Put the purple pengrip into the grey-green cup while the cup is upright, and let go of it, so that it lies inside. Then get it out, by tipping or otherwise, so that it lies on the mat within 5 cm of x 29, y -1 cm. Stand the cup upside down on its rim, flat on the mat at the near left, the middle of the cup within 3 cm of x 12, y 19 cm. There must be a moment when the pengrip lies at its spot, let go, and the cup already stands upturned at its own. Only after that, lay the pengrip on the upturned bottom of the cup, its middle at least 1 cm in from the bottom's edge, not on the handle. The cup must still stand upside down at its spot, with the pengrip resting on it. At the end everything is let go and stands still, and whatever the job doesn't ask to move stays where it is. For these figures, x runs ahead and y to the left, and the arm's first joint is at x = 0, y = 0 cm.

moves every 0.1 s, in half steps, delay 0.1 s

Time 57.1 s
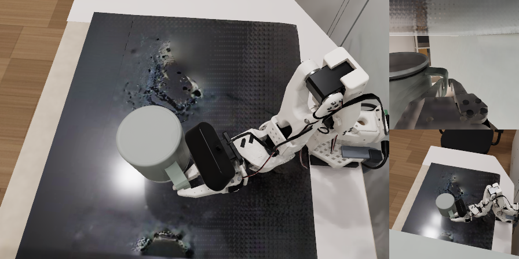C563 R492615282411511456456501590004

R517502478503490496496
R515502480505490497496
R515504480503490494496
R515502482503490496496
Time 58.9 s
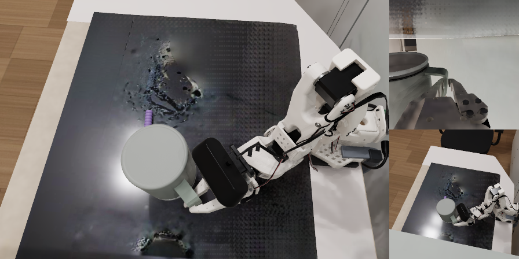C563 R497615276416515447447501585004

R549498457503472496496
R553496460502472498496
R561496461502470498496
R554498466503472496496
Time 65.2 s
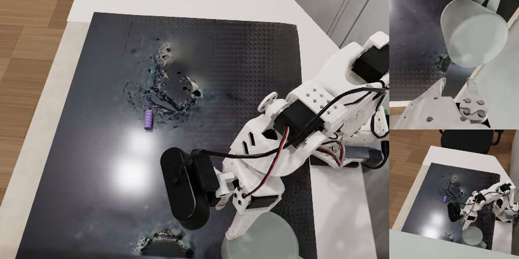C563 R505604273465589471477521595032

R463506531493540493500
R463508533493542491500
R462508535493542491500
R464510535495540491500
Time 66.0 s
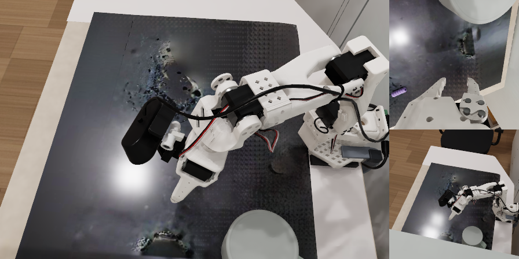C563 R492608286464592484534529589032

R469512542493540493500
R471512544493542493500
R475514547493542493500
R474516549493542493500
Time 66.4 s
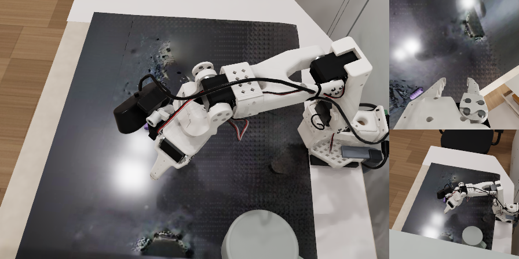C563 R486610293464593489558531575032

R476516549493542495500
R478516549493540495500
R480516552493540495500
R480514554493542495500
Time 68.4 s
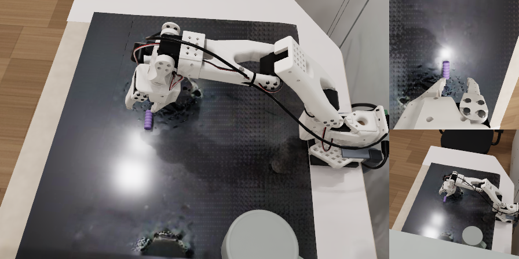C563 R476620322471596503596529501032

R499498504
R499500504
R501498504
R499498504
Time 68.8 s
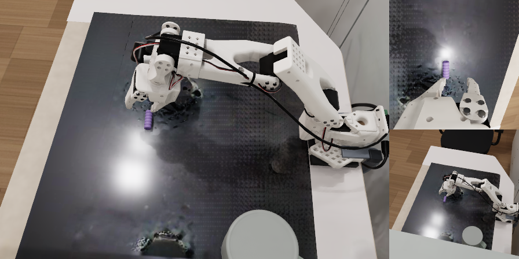C563 R476620322471596503596529500032

hold
hold
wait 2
R502528500499500492500
R504556501498500486500
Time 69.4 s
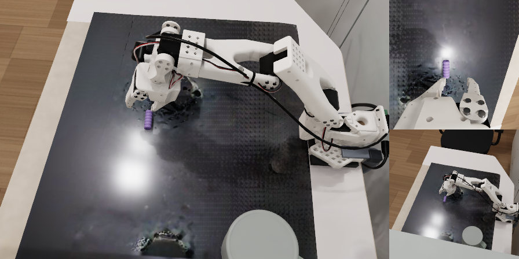C563 R476620323472596503596528500032

R504558503498500486500
R500544502499500492500
R498532502
R498528500
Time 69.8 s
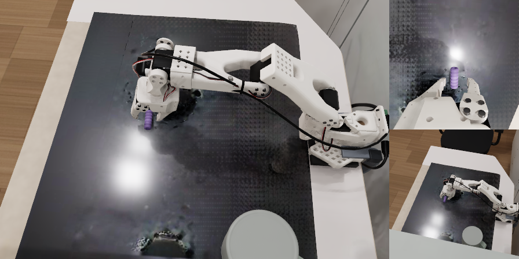C563 R477630323480598502598520499032

R498514500500500500495
R498504502500500502495
R500504500500500500492
R498502502500500502492
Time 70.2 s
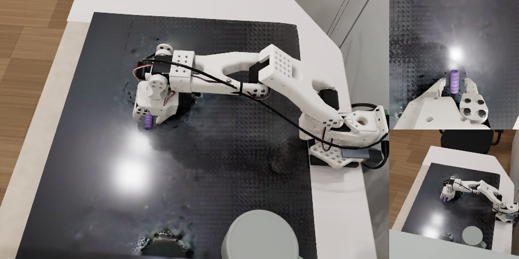C563 R477632323480598502598520499028

R498502502500500502492
R498502500500500502492
R500500500500500500492
R500502500500500500492
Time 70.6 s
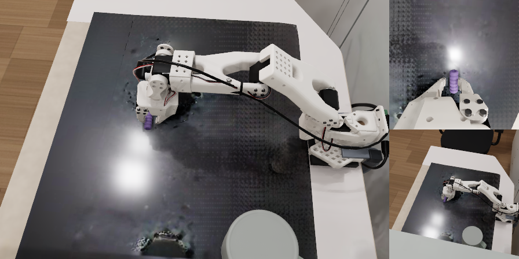C563 R476632323480598503598521499017

R500502500500500500493
R500502500500500500494
R500500500500500500495
R500500500500500500495
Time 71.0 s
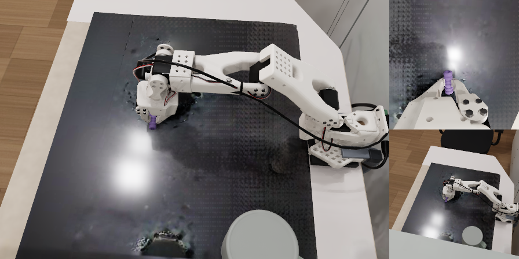C563 R476632323479598503598521499007

R500500500500500500495
R502502500500500498495
R500500500500500500495
R500476500501500504506
R500452500501500508500
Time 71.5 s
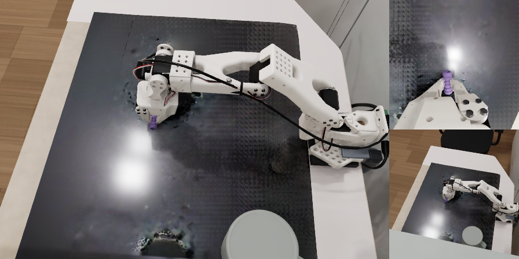C563 R476632323480598503598520499006

R500436500500500510500
R496426499502500514500
R496454499501500508500
R496476499
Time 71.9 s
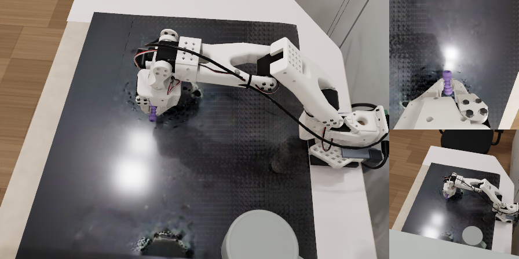C563 R477623323475597503597525499006

R500492500
R502496500
R502496500
R502496500
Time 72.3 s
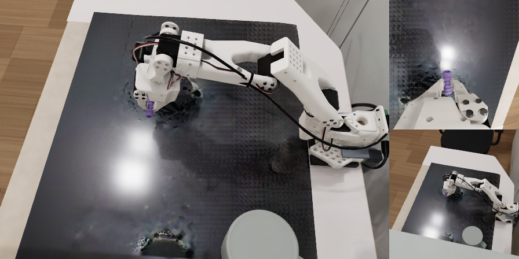C563 R476621323473596503596527499006

hold
hold
hold
hold
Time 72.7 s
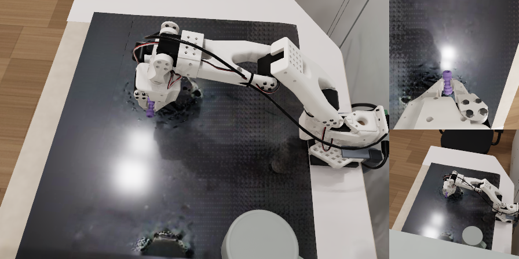C563 R476621323473596503596527499006

hold
R504488472500490502500
R508478445500480502500
R507468428499472506500
R500476445501480506500
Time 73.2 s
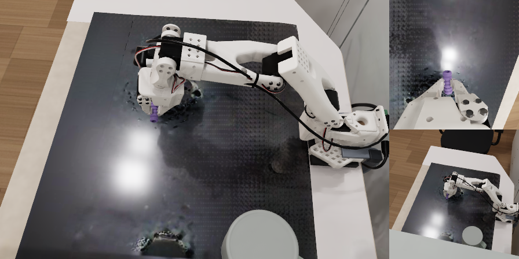C563 R478619318475597502597525505006

R506478446499480504500
R514476435499476504500
R518468422499470506500
R514480448499480504500
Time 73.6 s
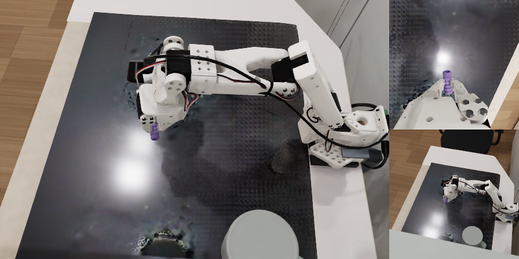C563 R479614307472596498594528518006

R518478450499480504500
R526476439500474502500
R531470428499470504500
R535474429499468504500
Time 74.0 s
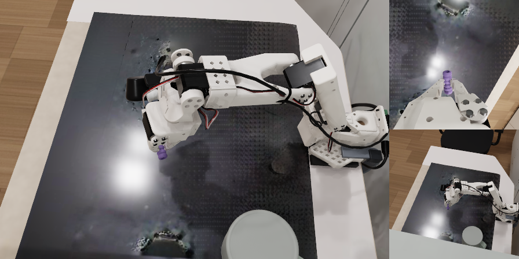C563 R483610297471595493590530532006

R541478431500468502500
R540480437500470502500
R544482438500470502500
R550484439500468500500
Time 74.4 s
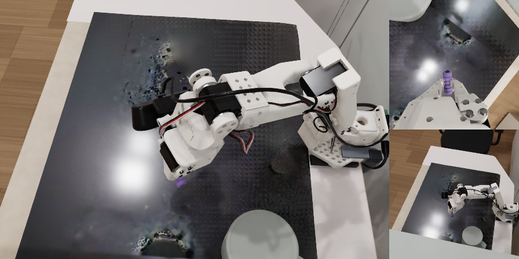C563 R490606285472595487582531548006

R547486444500470500500
R551488447500470500500
R559492448500468498500
R554494454500470500500
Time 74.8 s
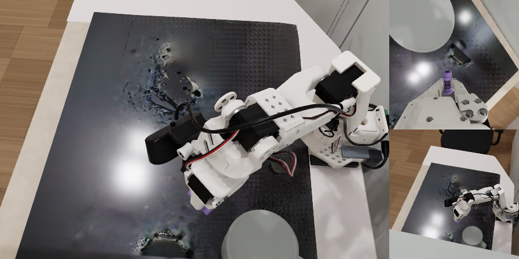C563 R499604275475595482572530563006

R557494458500470498500
R559496460500470498500
R556496466500472498500
R534498479500484500500
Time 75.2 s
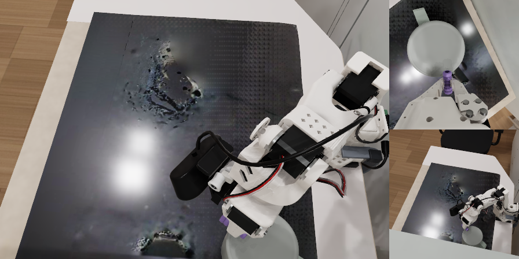C563 R510603267480596479559529576006

R527504484503486496500
R528512488507486495500
R530514486509486493500
R526512488507488495500
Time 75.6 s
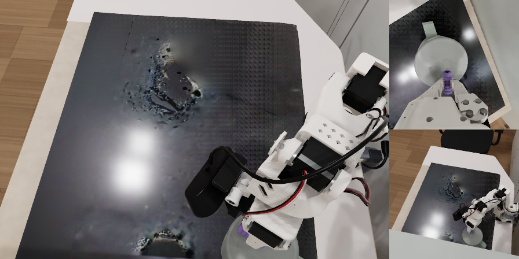C563 R515604265484597479553526581006

R522510491505490495500
R513512494505494497500
R509518495507496495500
R507520497507496495500
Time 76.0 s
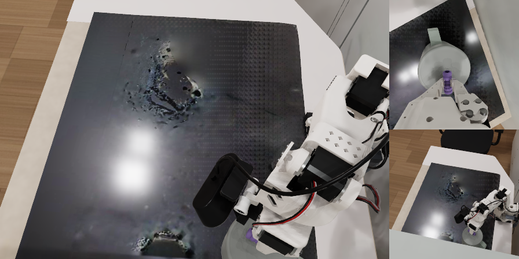C563 R517605264487597481550523583006

R505520497507496495500
R505514497505496497500
R505508495502496498516
R505504495500498500516
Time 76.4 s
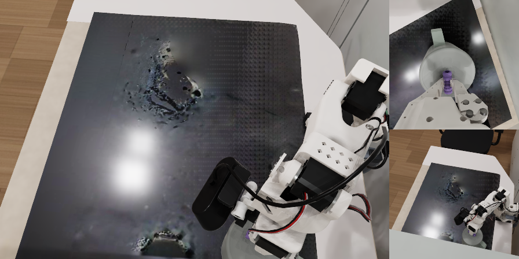C563 R517608264490598485551518584008

R505504497500496500511
R505502497
R505502495
R503502496
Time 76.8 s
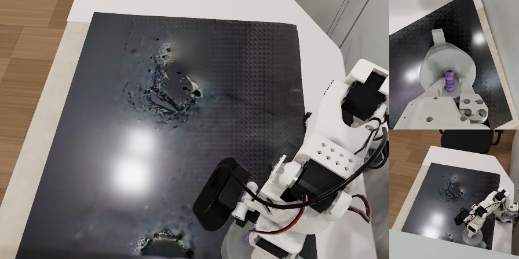C563 R518608264490599486551517585021

hold
hold
hold
hold
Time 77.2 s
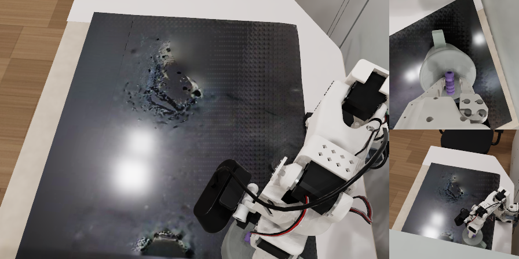C563 R518608264491599486550517585021

hold
R498474502489502508500
R495448505478504515500
R476452527479518517508
R458468548484530514508
R463482543491526509506
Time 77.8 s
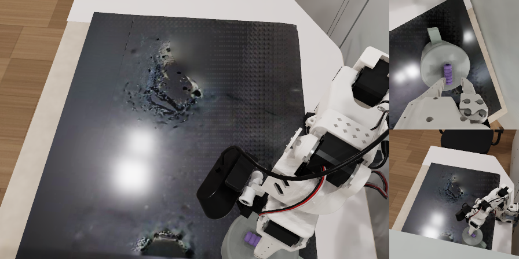C563 R516602266482596477552529580025

R465486545491528509506
R459488556493534509500
R466490549495528507500
R472490548495526507500
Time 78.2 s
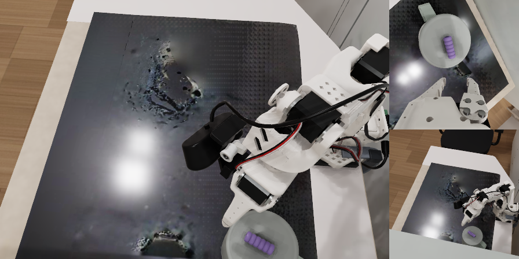C563 R509600275473593476564536568032

R474492553495528507500
R474490553495528507500
R483492532497518506500
R488494528497516506507
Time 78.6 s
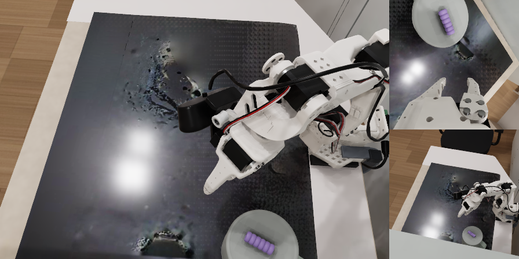C563 R505599283466592478572540556032

R490496529497516506507
R489494531497516504505
R492494525499512504500
R492496523499512504500
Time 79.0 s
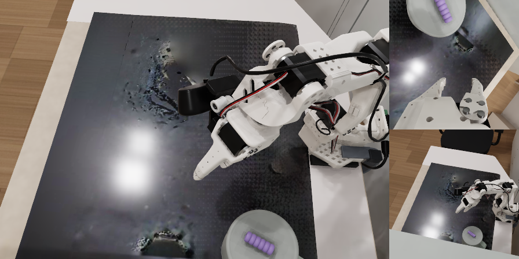C563 R504598287462590480575543550039

R493496521497512504500
R493496521497512504500
R495496521499510504500
R495496517500508502500
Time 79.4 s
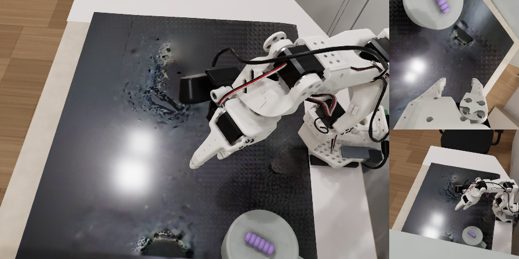C563 R503598290460590482577544546039

R496496512500506502500
R497496508
R497496506
R497498506
R497498506
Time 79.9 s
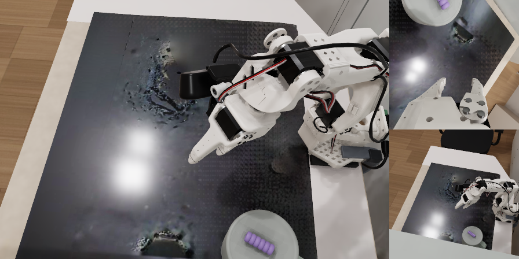C563 R502598292459590482578544544039

R499498504
hold
hold
hold
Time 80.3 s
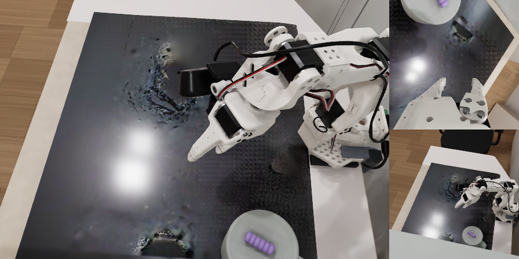C563 R502598292459589482578545543039

hold
hold
hold
hold
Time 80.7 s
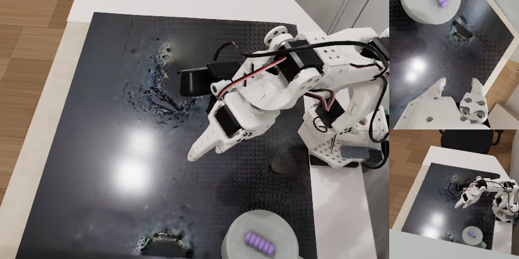C563 R502598292458589483578545543039

hold
hold
hold
hold
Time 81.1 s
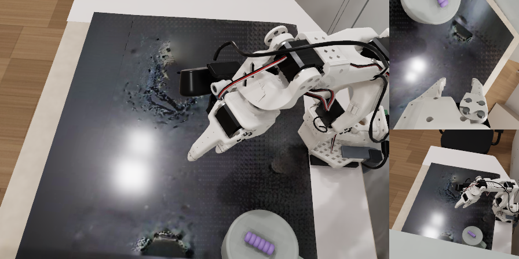C563 R502597292458589482578545543039

hold
hold
hold
hold
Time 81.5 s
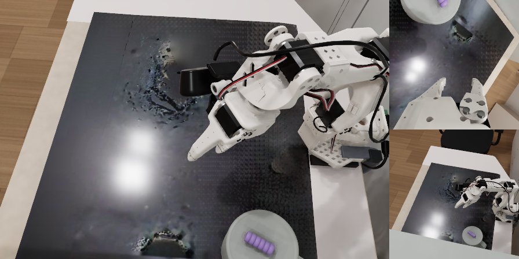C563 R502597292458589482578545543039

done
